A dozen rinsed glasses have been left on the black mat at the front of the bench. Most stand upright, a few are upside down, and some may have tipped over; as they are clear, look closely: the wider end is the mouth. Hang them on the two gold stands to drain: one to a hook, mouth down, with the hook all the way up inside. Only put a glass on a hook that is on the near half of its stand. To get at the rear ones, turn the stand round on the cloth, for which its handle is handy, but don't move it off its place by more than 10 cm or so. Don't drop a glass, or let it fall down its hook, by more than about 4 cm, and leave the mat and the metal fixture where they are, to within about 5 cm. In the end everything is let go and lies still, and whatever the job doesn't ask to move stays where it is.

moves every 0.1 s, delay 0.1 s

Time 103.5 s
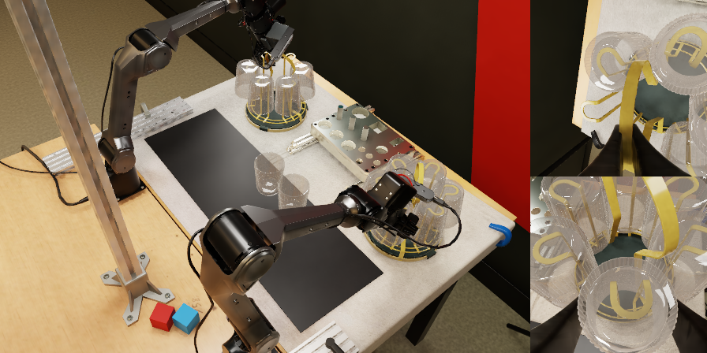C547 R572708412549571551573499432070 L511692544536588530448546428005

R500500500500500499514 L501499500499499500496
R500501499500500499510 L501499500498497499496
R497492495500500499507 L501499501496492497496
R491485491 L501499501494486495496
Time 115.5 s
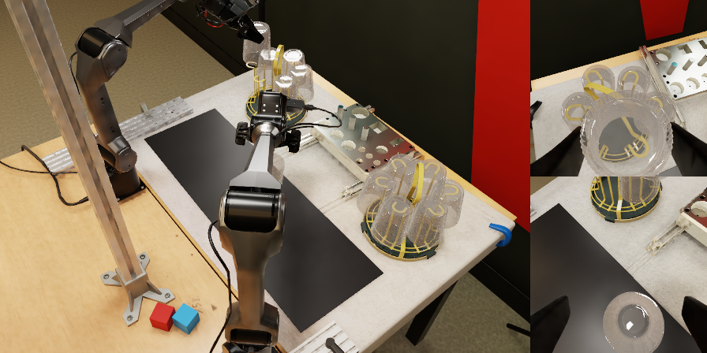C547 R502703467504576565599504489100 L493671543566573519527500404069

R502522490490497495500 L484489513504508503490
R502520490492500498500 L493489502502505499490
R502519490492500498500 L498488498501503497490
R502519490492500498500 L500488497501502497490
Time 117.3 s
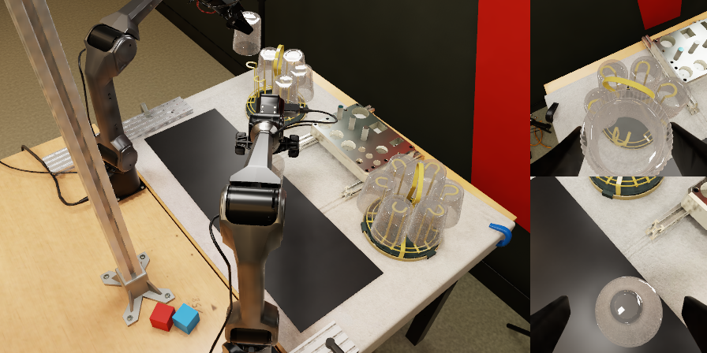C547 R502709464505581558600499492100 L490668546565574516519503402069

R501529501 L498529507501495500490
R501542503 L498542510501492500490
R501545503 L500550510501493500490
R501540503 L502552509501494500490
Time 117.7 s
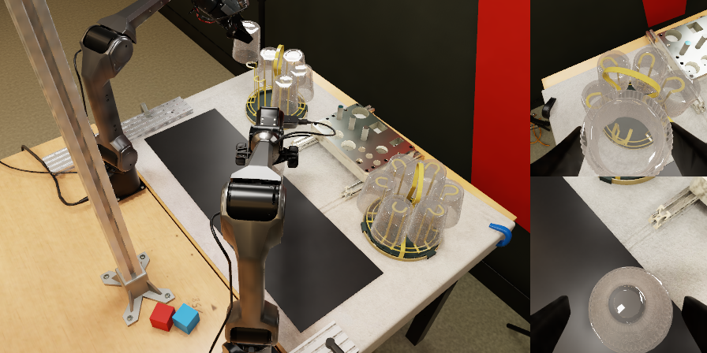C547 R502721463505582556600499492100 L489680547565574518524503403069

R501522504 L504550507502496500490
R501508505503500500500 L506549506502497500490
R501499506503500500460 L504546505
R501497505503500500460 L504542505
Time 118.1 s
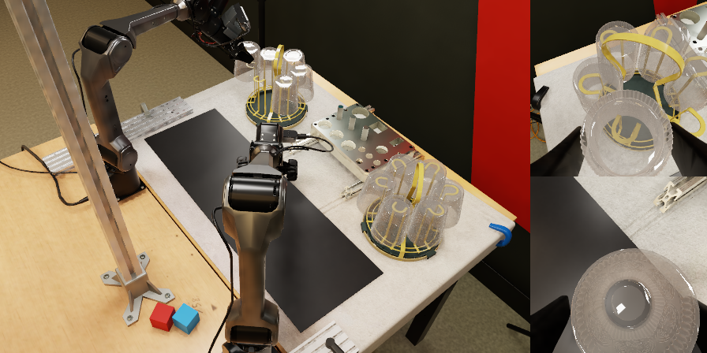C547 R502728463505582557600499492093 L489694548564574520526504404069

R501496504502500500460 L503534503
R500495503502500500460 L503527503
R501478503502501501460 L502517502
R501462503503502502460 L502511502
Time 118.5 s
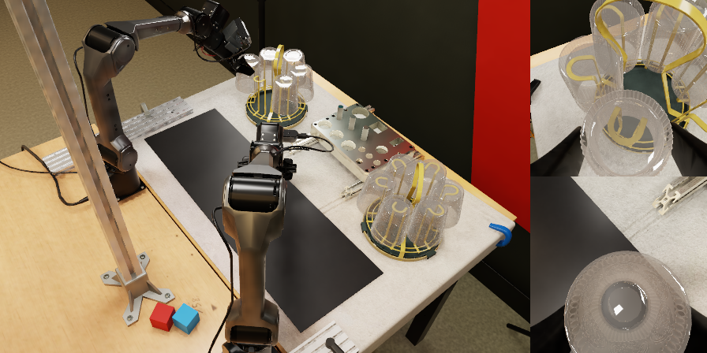C547 R502727463505582557600499492075 L490704549565573521526504404069

R504453504512512511490 L501507501500499500514
R508445509522521520490 L501506501500499501510
R512445509530528530490 L496498499500499501507
R513448507534530536490 L491490497
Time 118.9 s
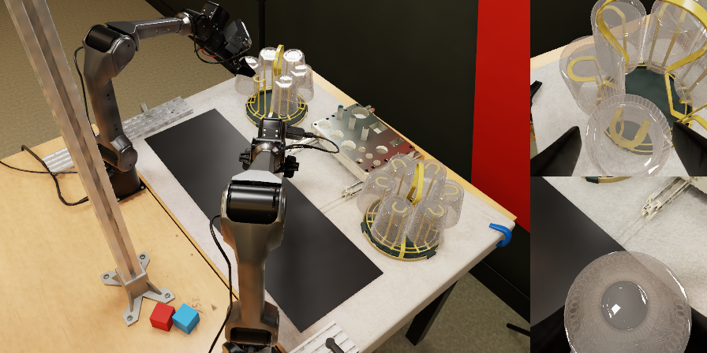C547 R504719462506578562597511477075 L490703549565572522526505404078

R511448501535527539490 L486477492499498501500
R510444497536525541490 L483469487498498501500
R509440490536520541490 L497474473494495497500
R508438485536517541490 L512482462491492493500
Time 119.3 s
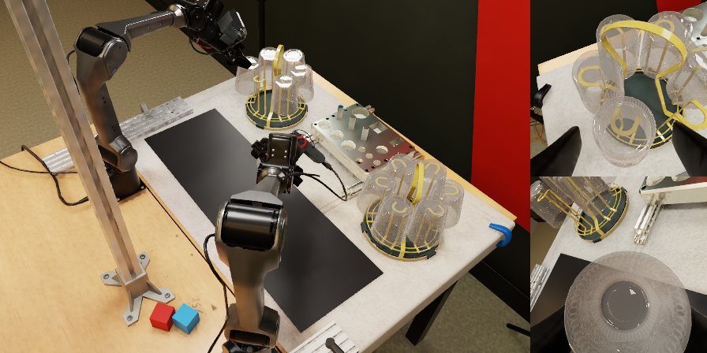C547 R509709459504556583570557458075 L487693547566571524528506404078

R506438478536513541490 L530496444486489487500
R504438473536510541490 L542506432482487484500
R502442471533505537490 L542509425478486480512
R500446471530502532490 L537507422476485478512
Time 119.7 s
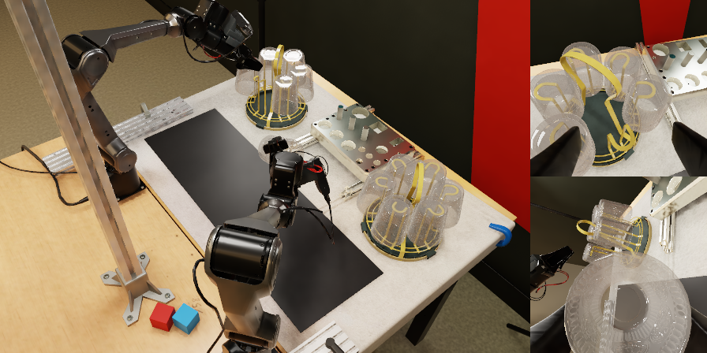C547 R511697450503528596528592473075 L496687527575562521536488408081

R498454477524499523490 L526504420472487476506
R497461483519498515490 L519503419470488475500
R497469491513498508490 L508501419466491474500
R498475496510498503490 L500501419462493474500
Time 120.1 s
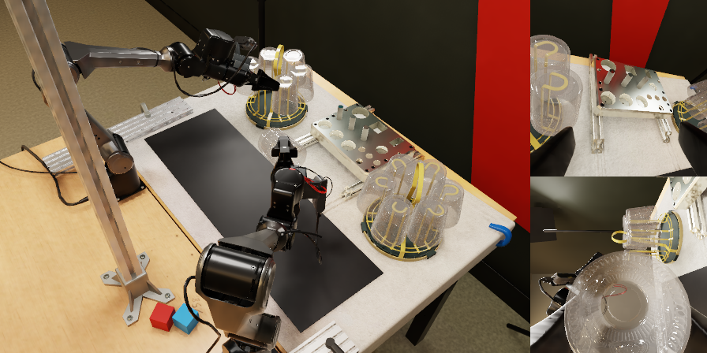C547 R511689443502508600500600492075 L506685495590542512536446424089

R499478499508498500490 L488500422458497475500
R499480500507498499490 L480500424455500476500
R498480500507498499490 L472501432454503479500
R498480500507498499490 L468501439454505482500
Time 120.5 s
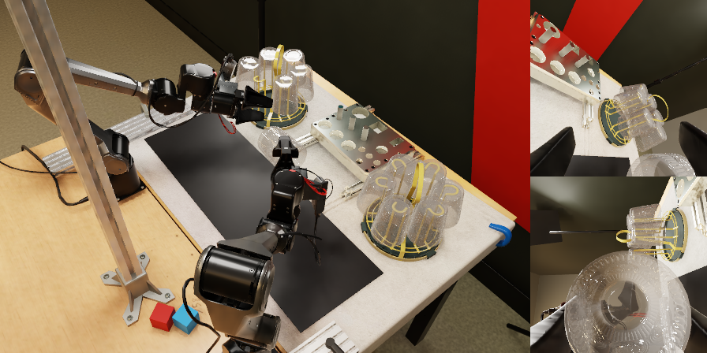C547 R511688442502507600499600493075 L501683471598521498518413455089

R499483500506499499490 L471502456462505487500
R500487501504499499490 L475503469469504491500
R500492501 L484505485481501496500
R500495501 L492507494490499499500
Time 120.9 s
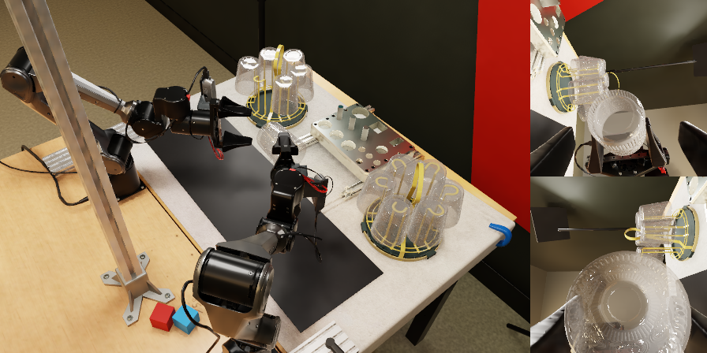C547 R511684442500502600499600498075 L491681454599500486500400496089

R500497501 L497509500496498501500
L499511502498498502500
L499511502499498502500
L499512502500498503500
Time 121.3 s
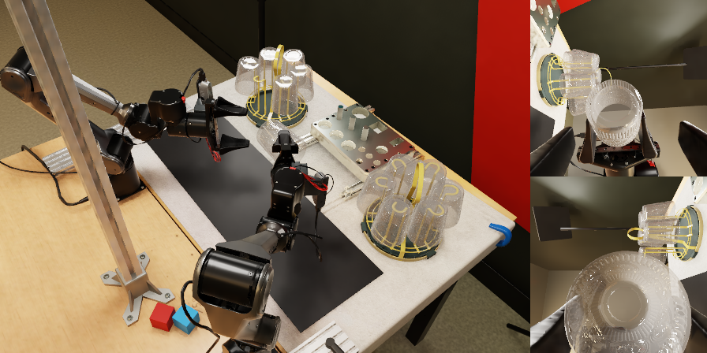C547 R511683442500501600500600499075 L491680454599498486498400499089

L499512503500498503500
L500511502500498503500
L500508501
L501505501
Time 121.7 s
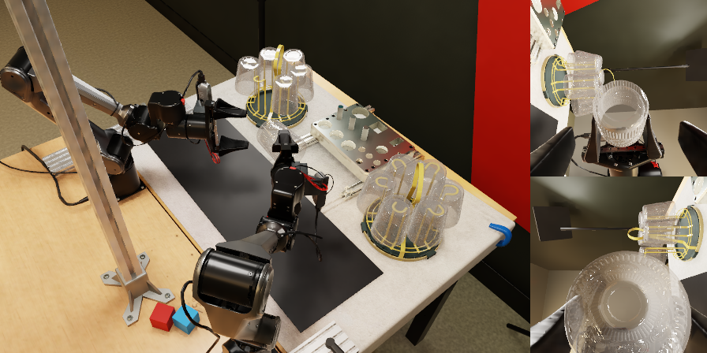C547 R511683442500501600500600499075 L490682454599500487500400499089

L501503500
hold
hold
hold
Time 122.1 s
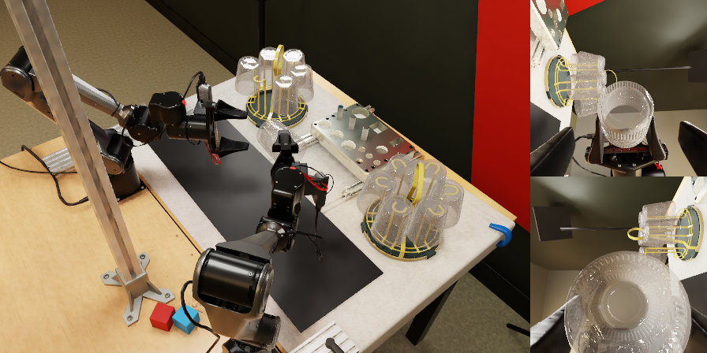C547 R511683442500501600500600499075 L490683454599501487501400499089

hold
L506500498
L512499497
L526497492
L539492488500498498500
L538490490499498497500
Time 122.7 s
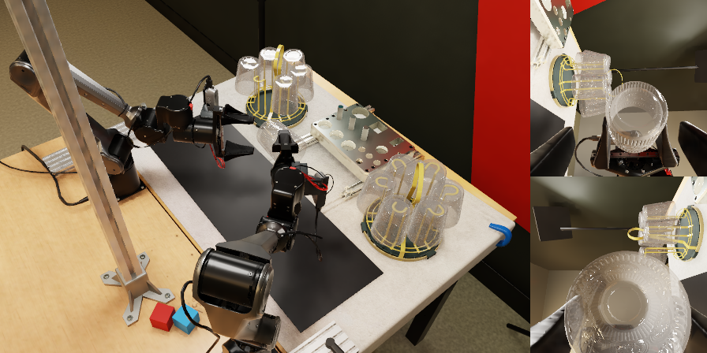C547 R511683442500501600500600499075 L495685453599504487504400499089

L532489493499498497500
L519491497
L510493499
L504493500500500498460
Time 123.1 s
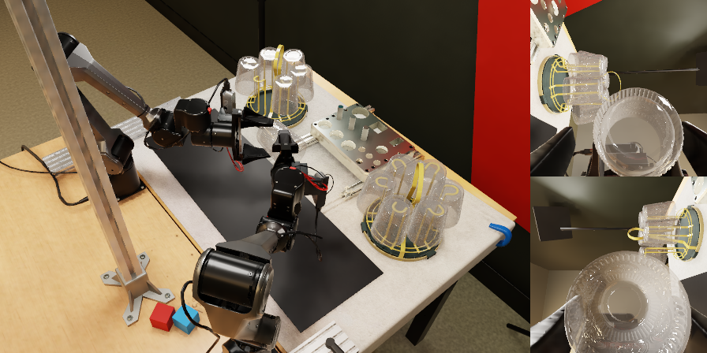C547 R511683442500501600500600499075 L505685450599503489503400499089

L502493500500500498460
L501496500500500499460
L501499500501500500460
R500498500501500499526 L501498500501500500460
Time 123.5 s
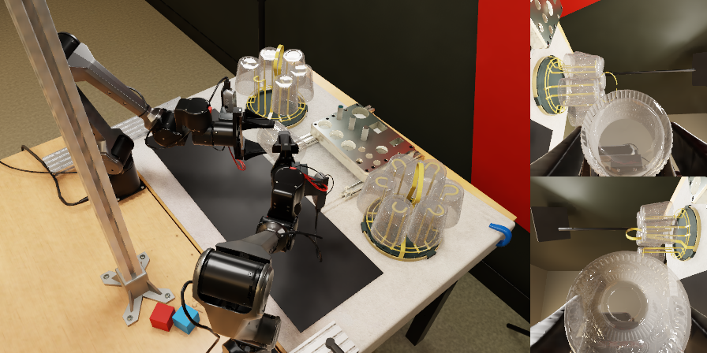C547 R511684442500502600499600498075 L505683450599501489501400499069

R500498499501500499526 L501498500500500500460
R502499490501500499521 L499499503
R505504480 L497496506
R513507467497503497500 L498496519504498501490
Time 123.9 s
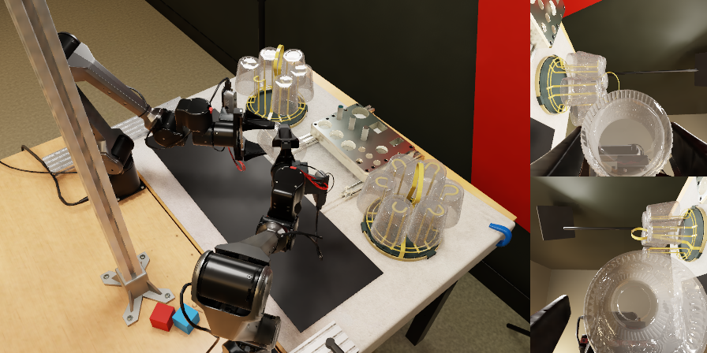C547 R511681441500499600500600501100 L505684450599502488502400500069

R521509459494505494500 L499497533508494503490
R533510466487511484500 L515498555519486512490
R542510476482516474500 L531498569528480520490
R545516480472518468500 L534486576533480524490
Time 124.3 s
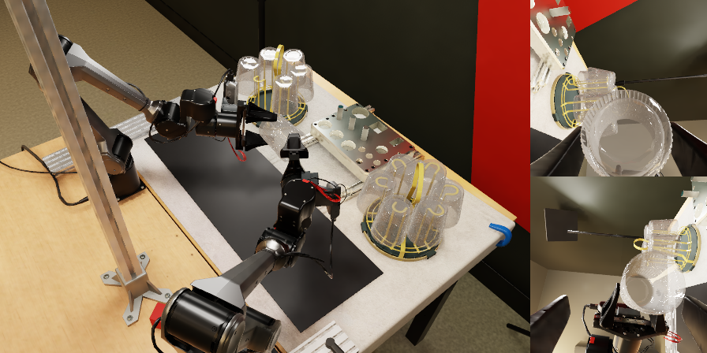C547 R518678430507501600513599498100 L508685461599513497512401488069

R548517477467520465500 L529479581534481526490
R544517468462518464495 L515477584533483529490
R540518459458516465495 L504478585532485532490
R531517448454512467500 L488477583529488535490
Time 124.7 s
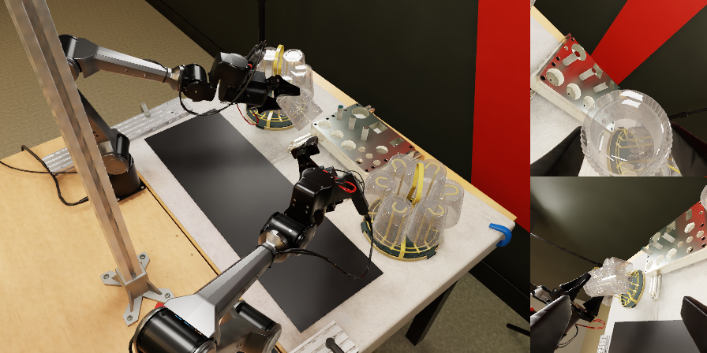C547 R532676422531522592548581465097 L518681487588539526547421460069

R524517441451509470500 L477475581527490537490
R513517435451505475500 L463472575523493539490
R504518433451502479500 L454470571520495540490
R498518441458500486500 L451472557515497537490
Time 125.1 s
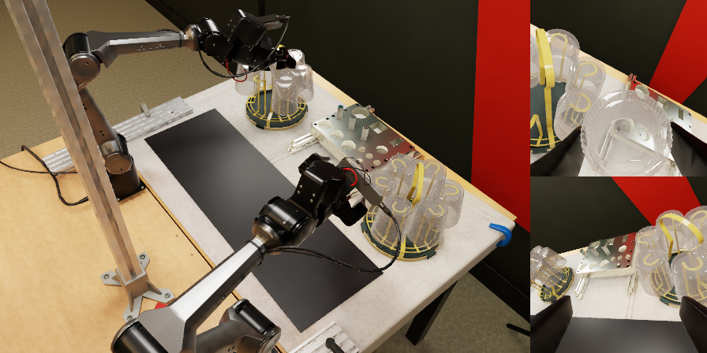C547 R539674402554548569566528430096 L510675517558564550579469447069

R495518451465499491500 L451474546511498533490
R495518468476500497500 L462480530507499523490
R496517480485500500500 L473484518505500515490
R498516489491501502500 L485489509503500507490
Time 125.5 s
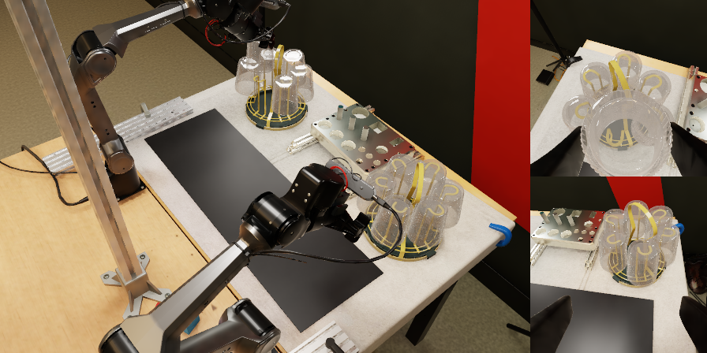C547 R538674391558558557569502427096 L497670529536575556584500446069

R499515493493501503500 L493490505503500502490
R500515494494502504500 L497490503
R500514494494502504500 L498490503502499498490
R499514494494501503500 L498490503502499498490
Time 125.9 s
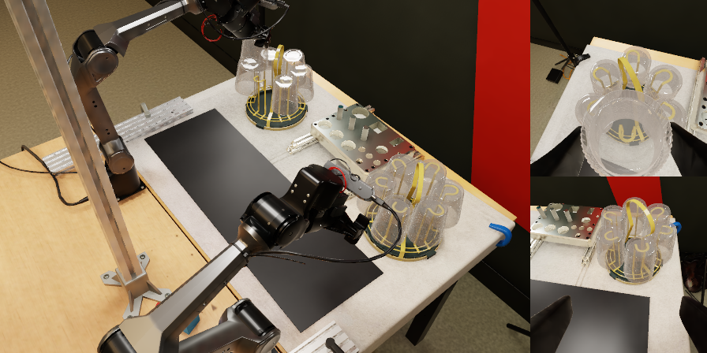C547 R538675391558559556569501427096 L495670530534576556584503445069

R499511495496501503500 L499490503502499498490
R500508497497501502500 L499491502502499498490
R500506498 L499493501
R500504499 L499495501
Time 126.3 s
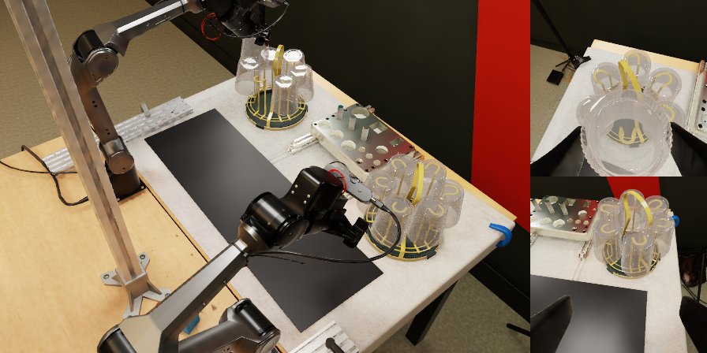C547 R537676389558562553568499427096 L495668530534575557584503446069

R500503500 L499496500
R500503500 L499496500
R500503500 L499497500
R500502501
